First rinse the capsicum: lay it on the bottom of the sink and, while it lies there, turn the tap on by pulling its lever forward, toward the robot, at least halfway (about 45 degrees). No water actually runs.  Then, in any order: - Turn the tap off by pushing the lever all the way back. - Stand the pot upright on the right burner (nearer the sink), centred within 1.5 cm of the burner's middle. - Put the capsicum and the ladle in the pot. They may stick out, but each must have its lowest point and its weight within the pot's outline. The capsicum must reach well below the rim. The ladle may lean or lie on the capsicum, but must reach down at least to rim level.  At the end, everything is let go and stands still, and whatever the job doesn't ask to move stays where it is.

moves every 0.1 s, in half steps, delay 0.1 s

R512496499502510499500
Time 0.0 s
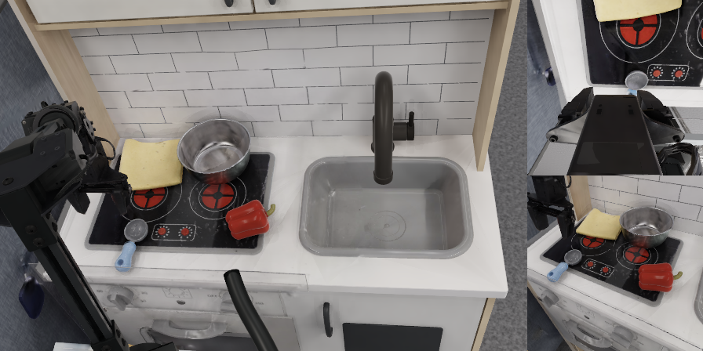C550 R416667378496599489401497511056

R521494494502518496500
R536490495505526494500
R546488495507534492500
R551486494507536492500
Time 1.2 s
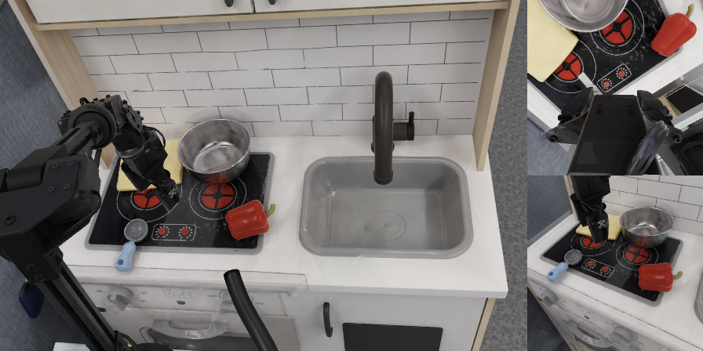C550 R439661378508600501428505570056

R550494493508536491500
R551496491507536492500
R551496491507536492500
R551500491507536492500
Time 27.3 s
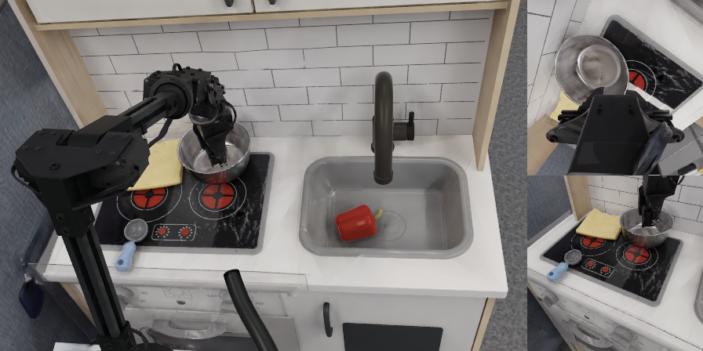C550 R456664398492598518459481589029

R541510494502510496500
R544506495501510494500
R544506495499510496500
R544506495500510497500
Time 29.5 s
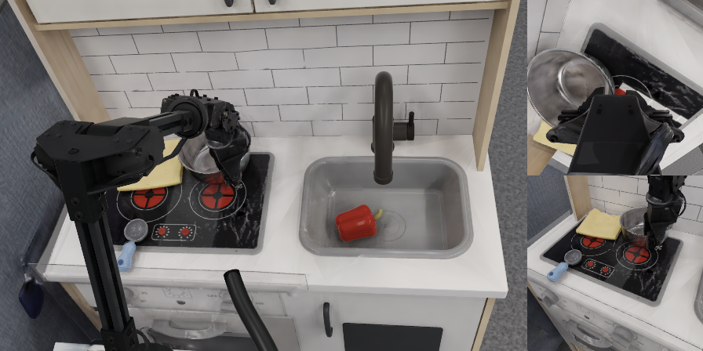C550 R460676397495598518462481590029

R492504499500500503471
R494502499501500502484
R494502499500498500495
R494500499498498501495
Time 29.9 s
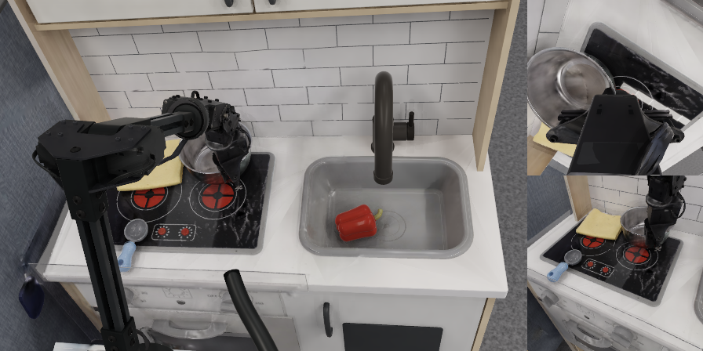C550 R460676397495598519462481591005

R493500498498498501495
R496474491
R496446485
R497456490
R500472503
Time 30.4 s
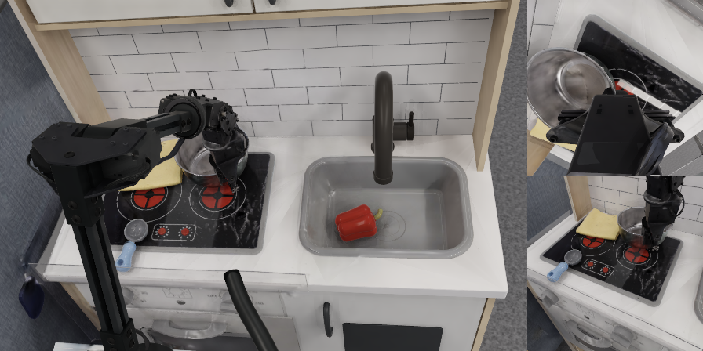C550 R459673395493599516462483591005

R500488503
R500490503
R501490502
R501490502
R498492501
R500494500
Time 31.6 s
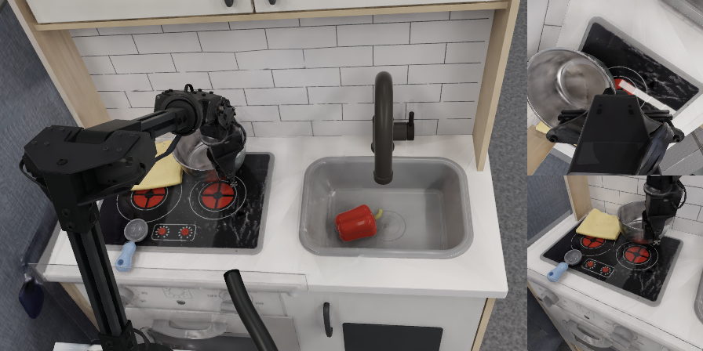C550 R459671394494598517461482590005

R505504456
R510504470
R508506471
R508508474
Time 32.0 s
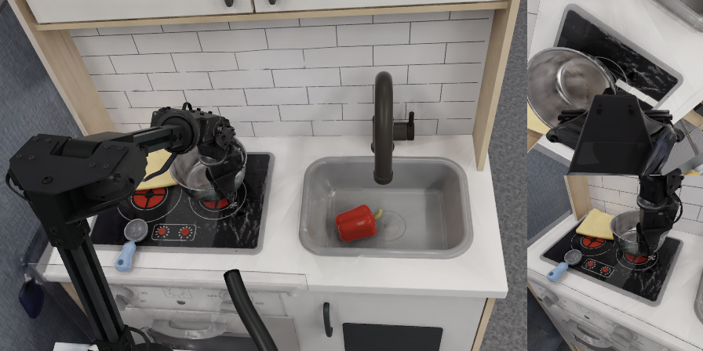C550 R459672385494599515460484590005

R507506480
R506506485
R506508495
R506512501
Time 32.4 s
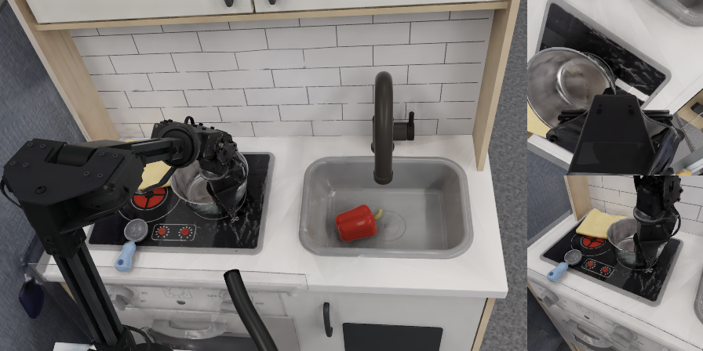C550 R459674381494599516461483590005

R504516502
R503520498
R502518499
R502514499
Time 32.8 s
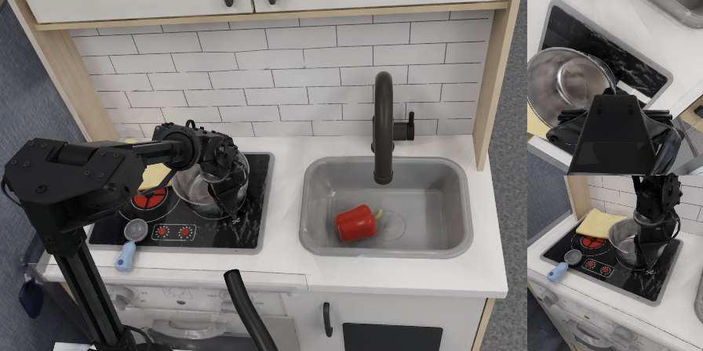C550 R459675381495598518461482590005

R504510499
R504508502
R503508500
R504508499
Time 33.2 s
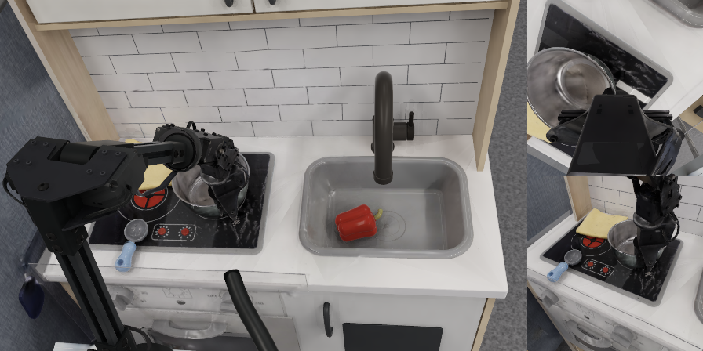C550 R459675381494598517460482590005

R503508500
R503506500
R502504499
hold
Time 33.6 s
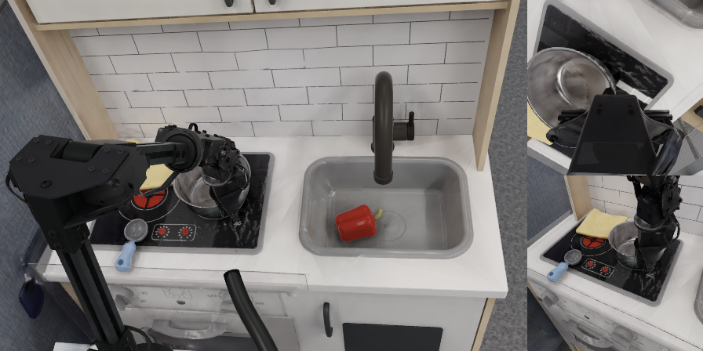C550 R460676381494598518461482590005

hold
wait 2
R500500500500500500519
R500500500500500500519
R500500500500500500515
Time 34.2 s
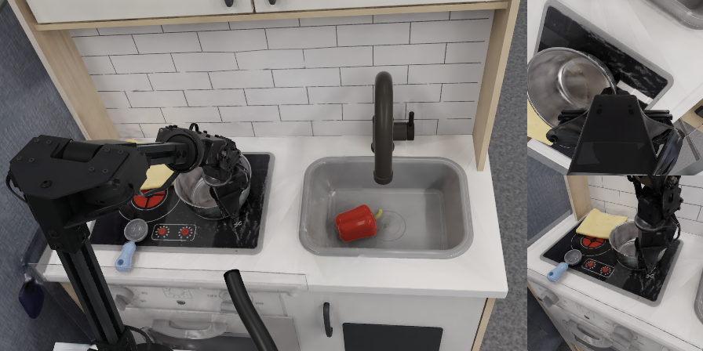C550 R460676381494598518461481590021

hold
hold
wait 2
R501476494
R502452493
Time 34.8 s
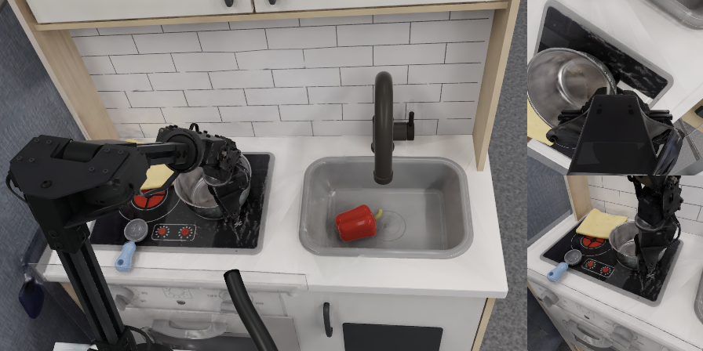C550 R460676381494598518461481590023

R518436491499504496505
R537430492501510492505
R559452498499516486512
R574476505498520481510
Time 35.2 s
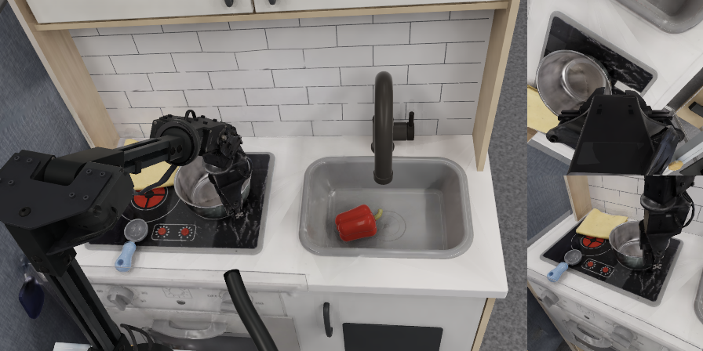C550 R464667379498599516464484592029

R561492501496518485506
R560506500495518486509
R568518504492520483509
R565520503494518485505
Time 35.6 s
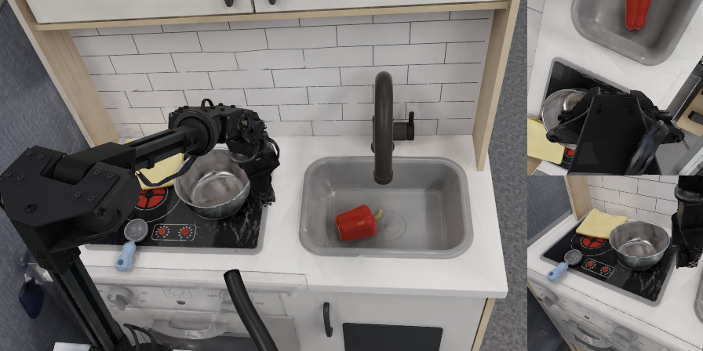C550 R477665379512598514474489596041

R562526506495516486508
R566532508496518485507
R562532506496516485500
R559538505495516486505
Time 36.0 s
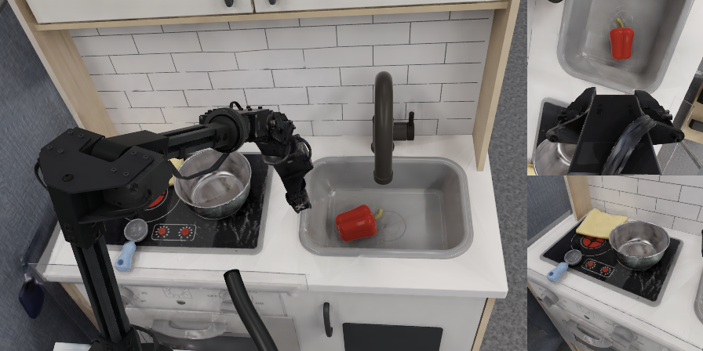C550 R490671380523597509484495599050

R558542507496514488505
R551542504497512490500
R534526502498508494500
R524522502499506496500
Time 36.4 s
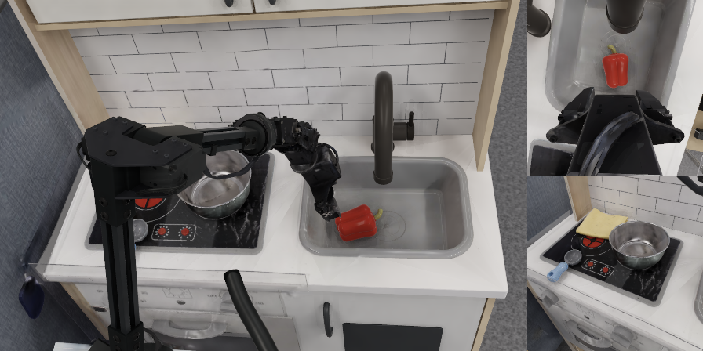C550 R500678381531595504492498600054

R522524503499504496500
R521526502
R518522501500504497500
R517514502500504497500
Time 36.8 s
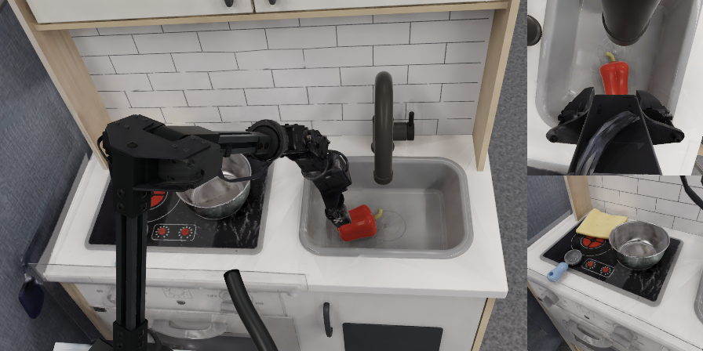C550 R503683382532595503494499600054

R514512502
R514510505499502496500
R512512503
R511512502
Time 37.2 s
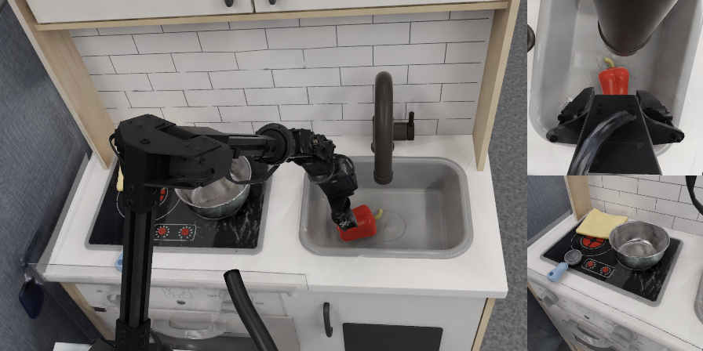C550 R505686382534594502495500600054

R510508503502504499500
R508504501
R507500502
R505498504
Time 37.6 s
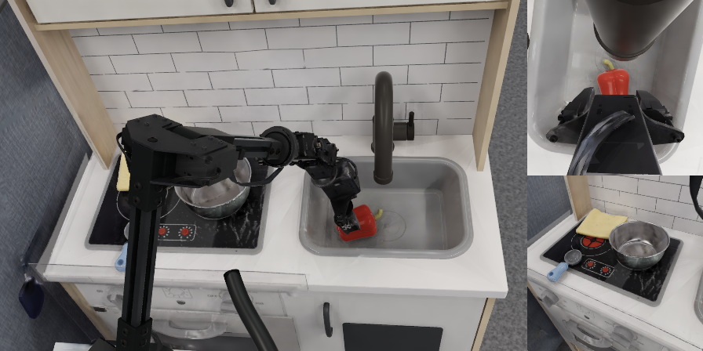C550 R506687382534594502496500600054

R504498502
R505498504
hold
hold
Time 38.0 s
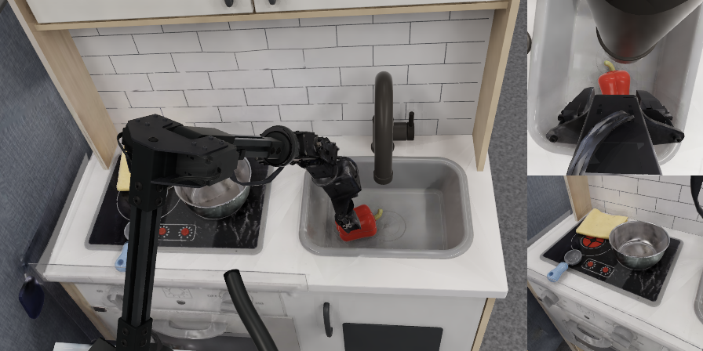C550 R507687382534594502496499600054

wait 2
R510512500499498498500
R520524503499494498500
R520532500
R517534500
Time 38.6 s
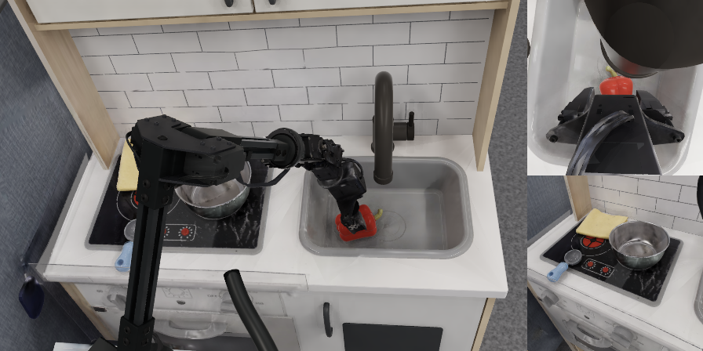C550 R509690383535594503496499600054

R513530500
R508524501
R504518499
R503512500
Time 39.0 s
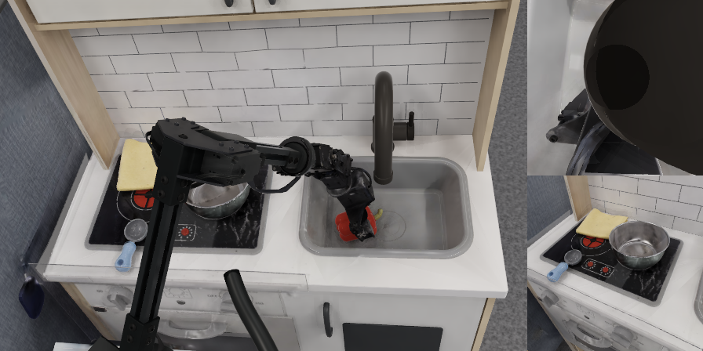C550 R512696383535594502495500600054

R500506500500498500476
R500502500500498500476
R500500500500500500485
R499500498500500500485
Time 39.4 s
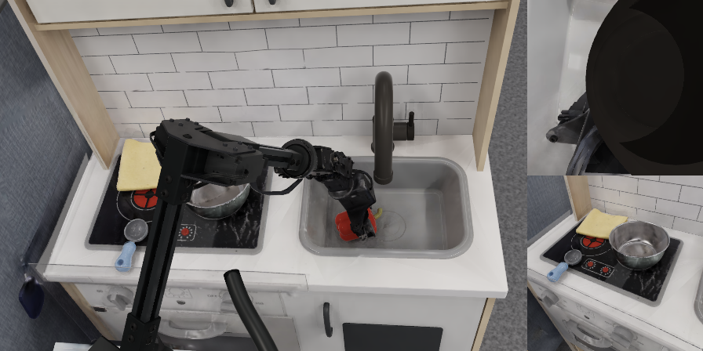C550 R512696383535594503494499600045

R500500500500498500485
R489470498
R476440498
R468408501
R462392503
R474428505
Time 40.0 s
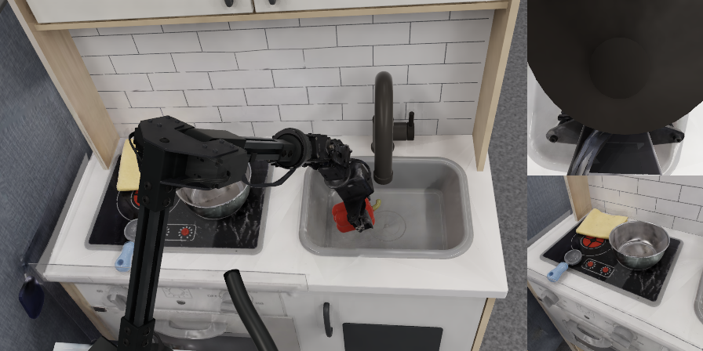C550 R510683381535593501498499600045

R482468509
R486494505
R488498501
R488498501
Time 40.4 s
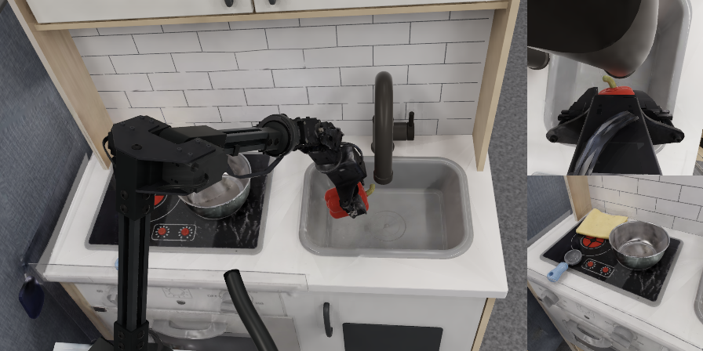C550 R509679382537593503497498600045

R490496503
R491496502
R496496501
hold
